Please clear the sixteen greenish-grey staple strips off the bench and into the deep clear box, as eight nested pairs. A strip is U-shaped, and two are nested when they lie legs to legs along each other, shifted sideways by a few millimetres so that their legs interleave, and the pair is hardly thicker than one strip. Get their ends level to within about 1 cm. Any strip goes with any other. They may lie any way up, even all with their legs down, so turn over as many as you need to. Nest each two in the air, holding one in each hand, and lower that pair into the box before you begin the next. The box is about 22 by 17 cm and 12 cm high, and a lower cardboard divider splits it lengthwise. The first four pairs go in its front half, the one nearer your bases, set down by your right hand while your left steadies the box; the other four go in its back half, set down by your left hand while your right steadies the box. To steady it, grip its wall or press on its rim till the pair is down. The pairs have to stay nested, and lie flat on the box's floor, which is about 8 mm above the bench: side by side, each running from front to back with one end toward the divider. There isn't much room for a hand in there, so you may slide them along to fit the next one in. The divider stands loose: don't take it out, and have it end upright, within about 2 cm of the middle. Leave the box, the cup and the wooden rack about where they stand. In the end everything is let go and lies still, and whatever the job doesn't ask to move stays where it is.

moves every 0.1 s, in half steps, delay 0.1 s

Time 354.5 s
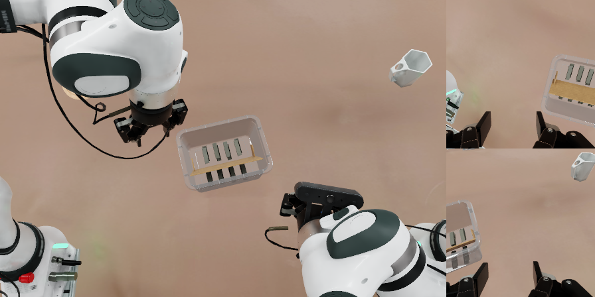C570 R549708298511575565599500484060e639590279 L458680322483598492588519543060e359594290

L442462495502494492500
L470490492504498494500
L482504490
L486506490506502500500
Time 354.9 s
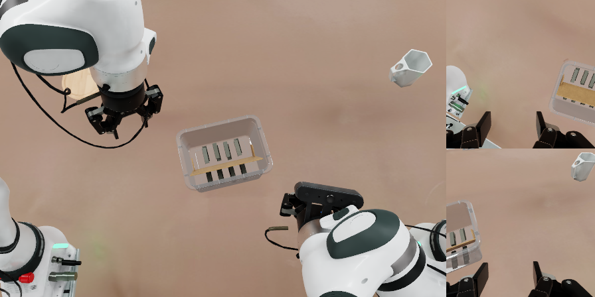C570 R549708298511575565599500484060e639590279 L451673322486598489587517547060e348597292

L486504492506502498500
L488500494506502498500
L490498498
L494498500
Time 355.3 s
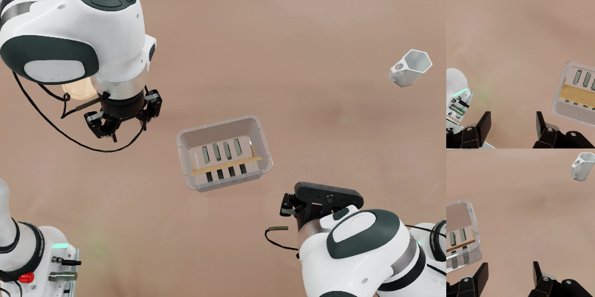C570 R549708298511575565599500484060e639590279 L449674321484598492587518547060e347597291

hold
hold
hold
L506502500
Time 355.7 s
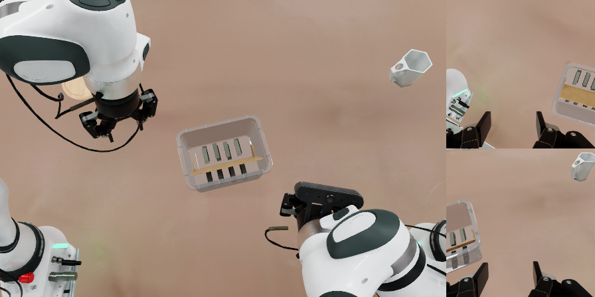C570 R549708298511575565599500484060e639590279 L448673321486599492587516547060e344598291

L506502502
L506502502
L504502502
L504502502
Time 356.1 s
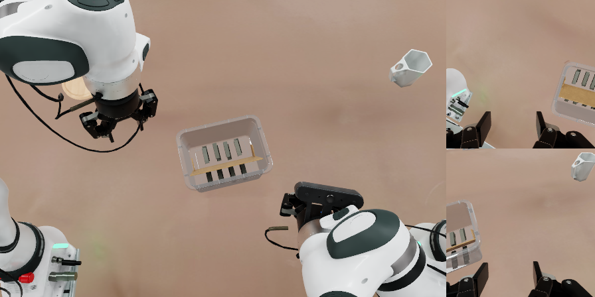C570 R549708298511575565599500484060e639590279 L448673321487599492587516547060e344599291

hold
hold
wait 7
L502496500
L502496500
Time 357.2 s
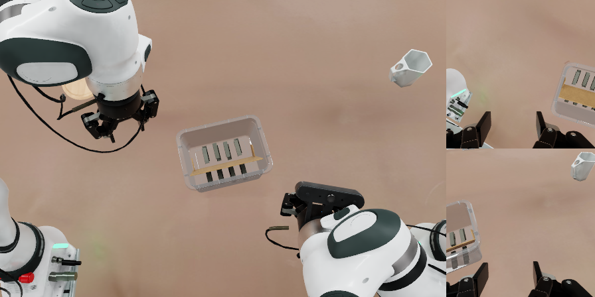C570 R549708298511575565599500484060e639590279 L449674321486599492587516547060e345598291

L502496500
R474504512488496498460 L500494502
R448510525476490496460 L500496502
R434510533470488494460 L500496500
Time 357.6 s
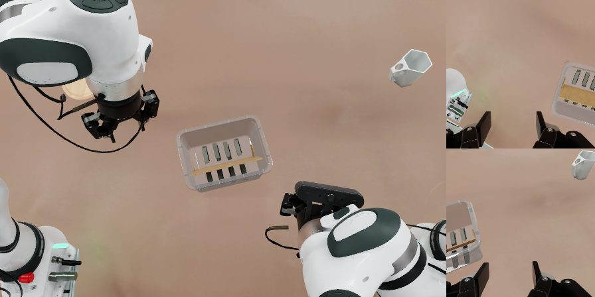C570 R548708298510577563599500484050e639590279 L449674321486599493587516547060e345598291

R417510545468484492460
R407512549466482492472
R407516543470482492483
R401522547470480492500
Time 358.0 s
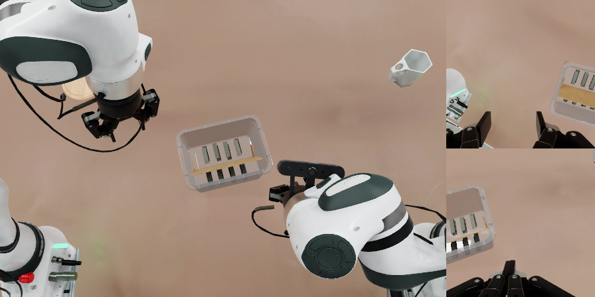C570 R539708303506587549600498491001e639590280 L449673321486599493587515547060e345598291

R397528549472480490500
R399530549476480490500
R395532555476480492500
R391534557474478494500
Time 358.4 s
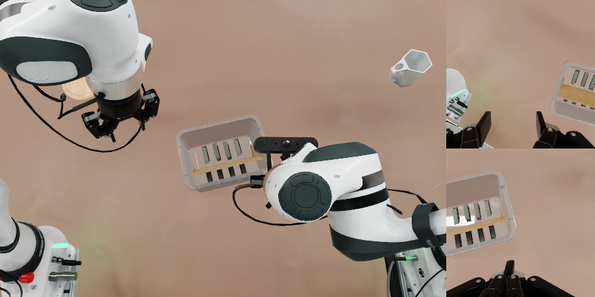C570 R528709307503595532600497500000e633590280 L449673321486599493587515547060e345598291

R397534555478478494500
R397538559478478494500
R399544557478478496500
R403546555480478496500
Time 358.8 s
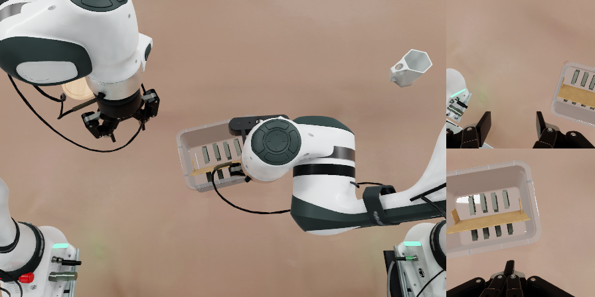C570 R517711312500599516600498509000e621591279 L449673321486599493587516547060e345598291

R423542549490482496500
R439550539494484496500
R454554525496486496500
R460556517494486496500
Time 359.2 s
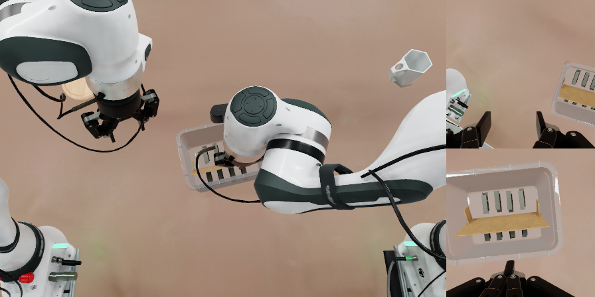C570 R508715317499600506599500516000e611594278 L449674321486599493587516547060e345598291

R464554518496488496500
R466548518496488496500
R468546518498490496500
R470544518498490496500
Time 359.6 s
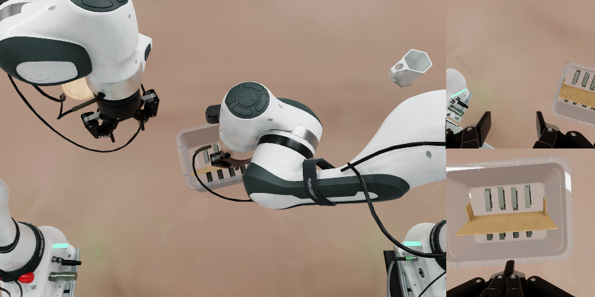C570 R506719317499600501598501519000e606596278 L449674321486599493587516547060e345598291

R470544516498490498500
R470544516498490498500
R472540516500490498500
R476536514502492496500
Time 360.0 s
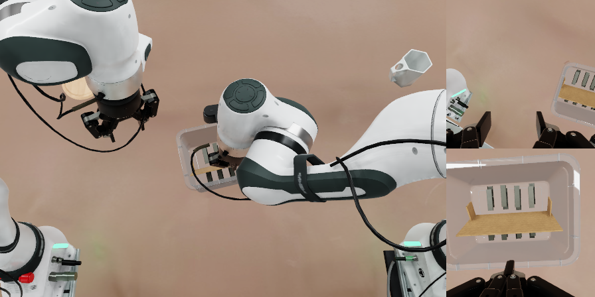C570 R505721318498600498598502520000e603597278 L449673321486599493587516547060e345598291

R478530512504492496500
R478528510504492496500
R480526510504492496500
R480526512504494496500
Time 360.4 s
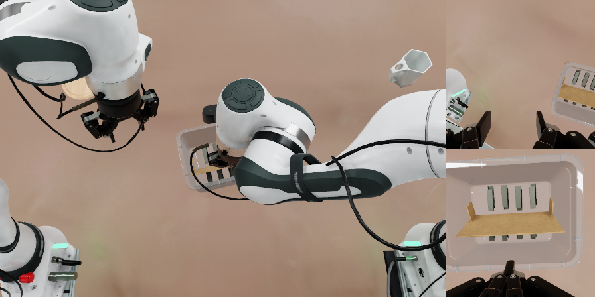C570 R504722318498600498598502521000e602598278 L449673321486599493587516547060e345598291

R484528512502494496500
R488526508
R494520506
R500510502
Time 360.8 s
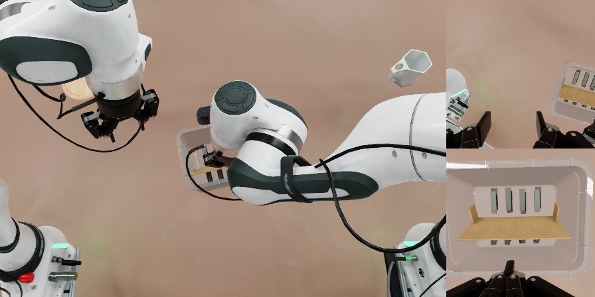C570 R502725320499600500597501524000e599600278 L449673321486599493587516547060e345598291

R502498500
R504492498
R506490496
R506490496
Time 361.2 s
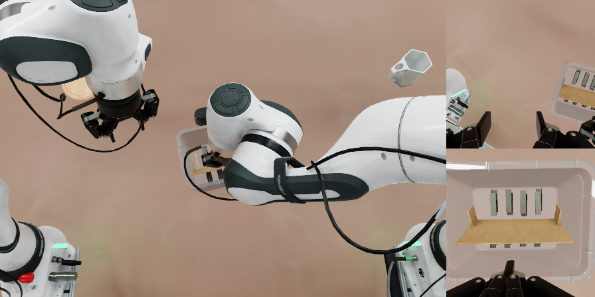C570 R501727320500600500597500524000e596601278 L449673321486599493587516547060e345598291

R508492494
R508492494
R508492492
R508492494
R508494494
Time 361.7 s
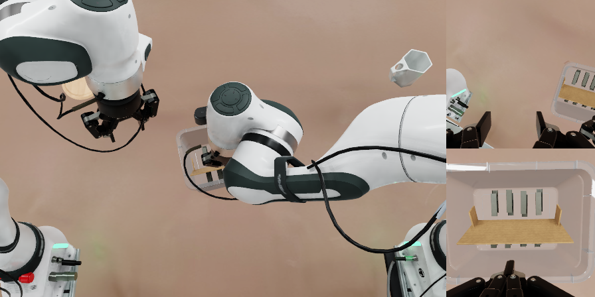C570 R501726320500600500597500524000e597601278 L449673321486599493587516547060e345598291

R510498496
R508500496
R506502498
hold
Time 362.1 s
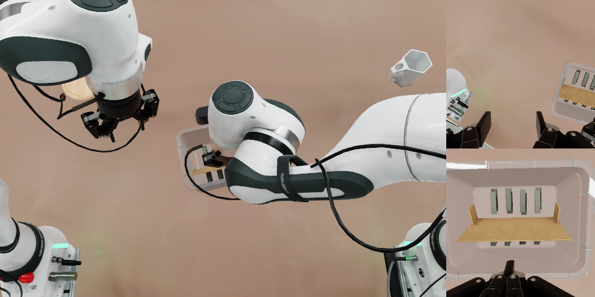C570 R502725320500600499597501524000e598600278 L449673321486599493587516547060e345598291

hold
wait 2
R498530502
R496560502
R494580502
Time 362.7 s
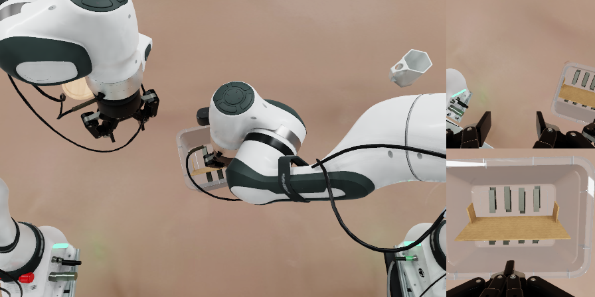C570 R503726319500600499597500524000e598600278 L449673321486599493587516547060e345598291

R492602506
R488614508
R486602510
R486590512
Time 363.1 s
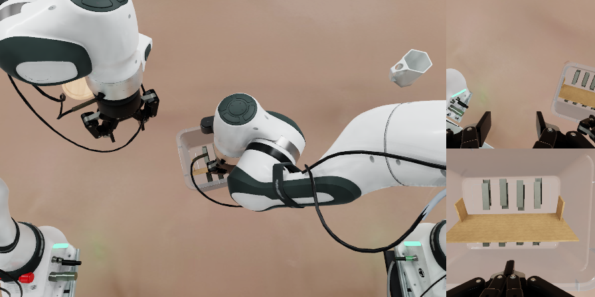C570 R504737318500600498597501524000e594603278 L449673321486599493587516547060e345598291

R484576512
R484552512
R484540512
R480524524
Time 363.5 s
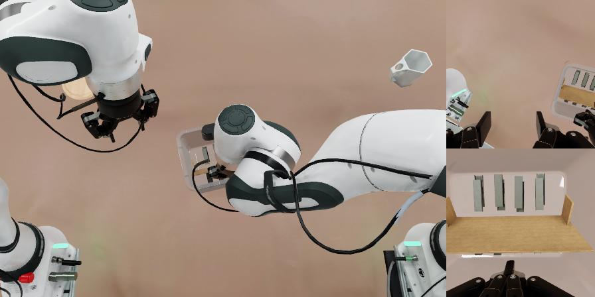C570 R504745318500600498597500524000e589606279 L449673321486599492587516547060e345598291

R476516536
R471510548
R471508552
R473508550
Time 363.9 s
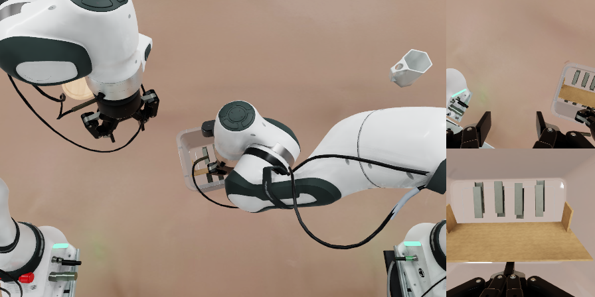C570 R503745321499600499597501524000e588606280 L449673321486599492587516547060e345598291

R473510546
R473510544
R473510542
R478514534
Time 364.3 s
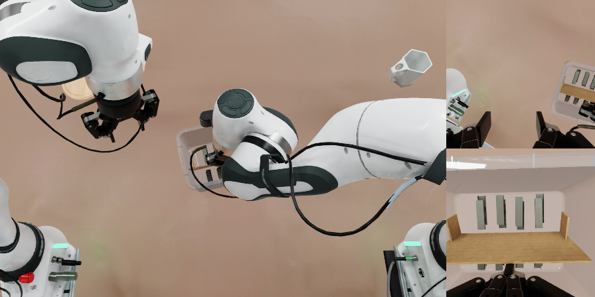C570 R502743327498600499597502524000e588607282 L449673321486599492587516547060e345598291

R480518524
R482520516
R484522512
R486516504
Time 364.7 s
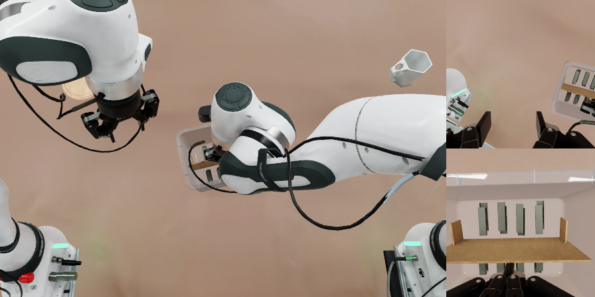C570 R501742329498600499597502524000e588608282 L449673321486599492587516547060e345598291

R490508494
R496468484
R500430474
R504390474
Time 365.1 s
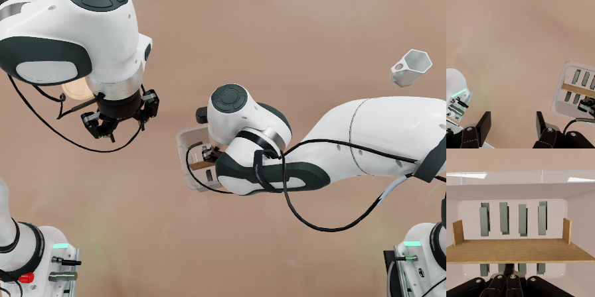C570 R500743328499600498597501525000e587608282 L449673321486599492587516547060e345598291

R510360478
R518384486504504498500
R520422492506506498500
R522464498506506498500
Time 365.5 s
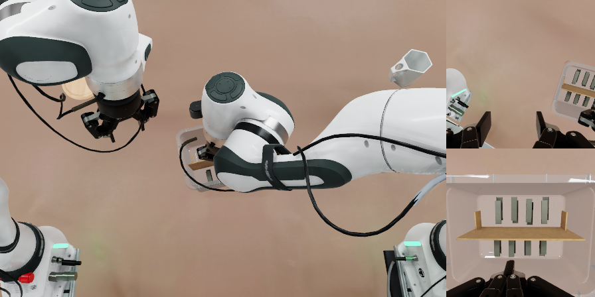C570 R498727325499600497597502526000e593603281 L449673321486599492587516547060e345598291

R522492500506506496500
R522504500506504496500
R520502500506504496500
R514498500506504498500
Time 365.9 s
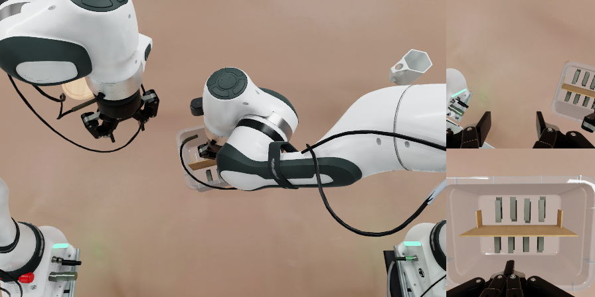C570 R499725325499600498597501525000e595602280 L449673321486599492587516547060e345598291

R508494500
R504490500
R502490500
R502492500
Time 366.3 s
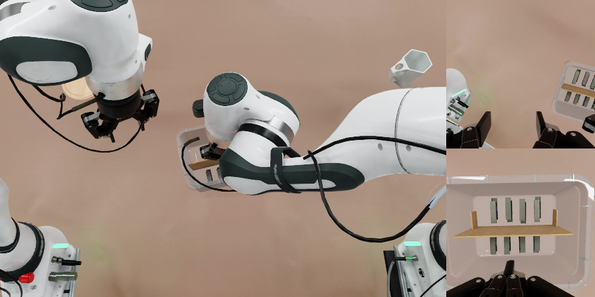C570 R500725325501600500597499524000e596601280 L449673321486599492587516547060e345598291

hold
hold
hold
R498504502
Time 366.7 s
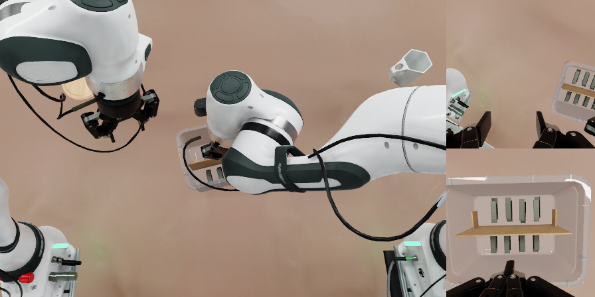C570 R501724325500600500597500524000e597601280 L449673321486599492587516547060e345598291

R498504502
R496502502
R496502502
R496502502
R496502502
R496502502
R496502502
R496502502
R496502502
R496502502
R498472500500500500540
R498440500500500500540
R502412488498500500540
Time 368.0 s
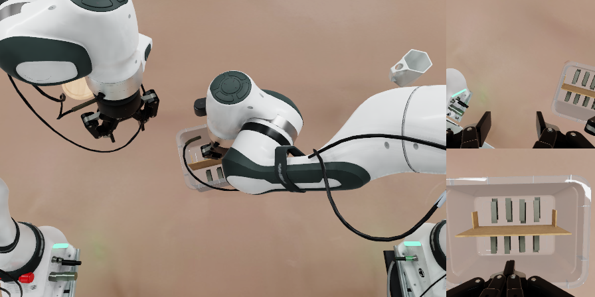C570 R500723325499600501597500524007e598600280 L449673321486599492587516547060e345598291

R510392474498500498540
R517408462496502500534
R521434454496502500522
R521462454496502500510
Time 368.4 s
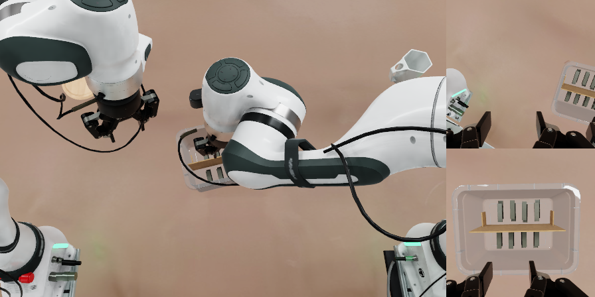C570 R499711324499600501597501524055e602598280 L449673321486599492587516547060e345598291

R525484458
R525492460
R524492464
R524488464
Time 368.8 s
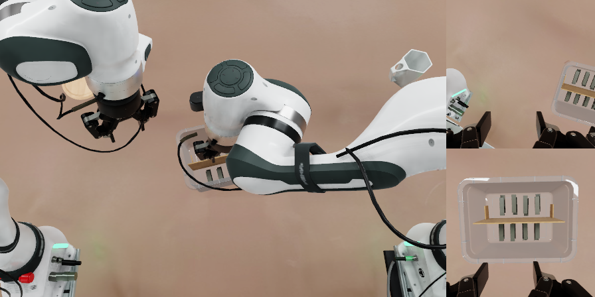C570 R500709320499600501597501524060e605596279 L449673321486599492587516547060e345598291

R524486464
R522486470
R522486474
R520488480
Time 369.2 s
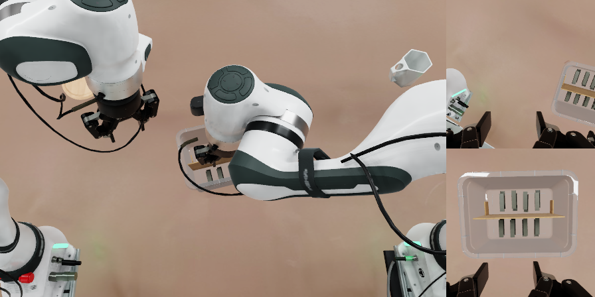C570 R500708318499600501597501524060e606596279 L449673321486599492587516547060e345598291

R520490482
R520492484
R520492484
R518492484
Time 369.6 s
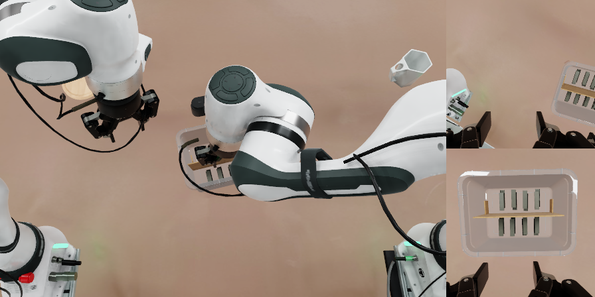C570 R501708317499600501597501524060e607596279 L449673321486599492587516547060e345598291

R512492488
R508494494
hold
hold
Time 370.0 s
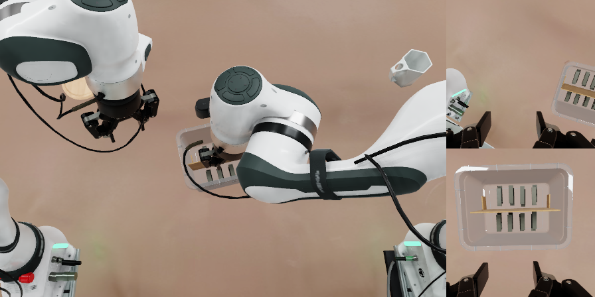C570 R503707315499600500597501523060e610595279 L449673321486599492587516547060e345598291

R496504502
R496504504
R496504504
R496504504
R496504504
R496504504
R496504504
R496504504
R496504504
R496504504
R496504504
R496502504
R494502504
R494500504
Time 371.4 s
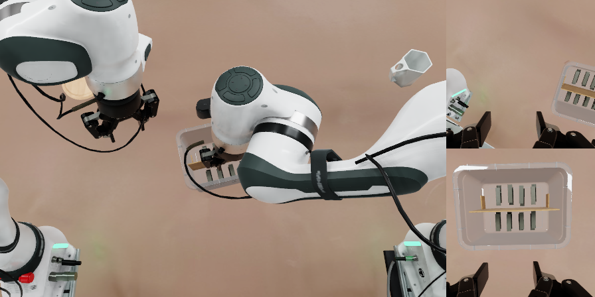C570 R504707315500600500597501523060e610595279 L449673321486599492587516547060e345598291

R494498504
R494498502
R496498502
hold
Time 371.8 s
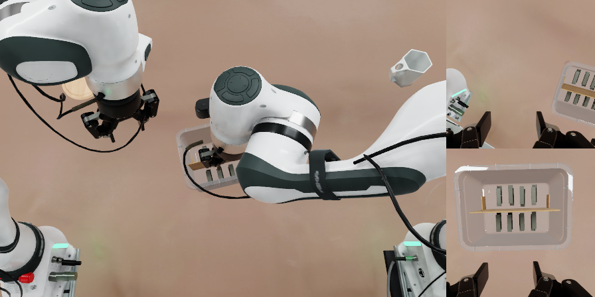C570 R503707315499600500597501523060e609595279 L449673321486599492587516547060e345598291

hold
hold
hold
hold
